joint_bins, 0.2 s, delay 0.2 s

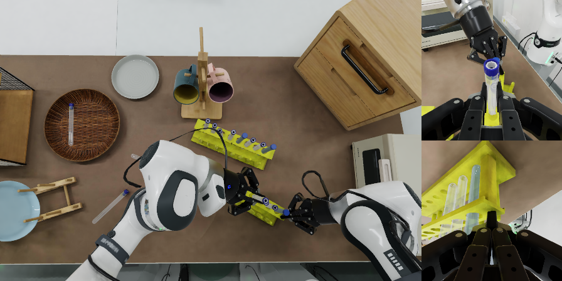R joints 1 -16 0 -150 42 111 50, 341 -224 104, -22 62 -75, -94 -33 1, 0. L joints -8 10 -31 -114 -62 119 111, 409 -116 220, -31 -77 -55, -93 37 0, 14. Camera 464 36 897, 16 -3 -99, -1 -100 2

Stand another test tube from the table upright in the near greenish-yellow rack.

128 128 128 128 128 128 128 0 128 130 127 127 128 130 130 0
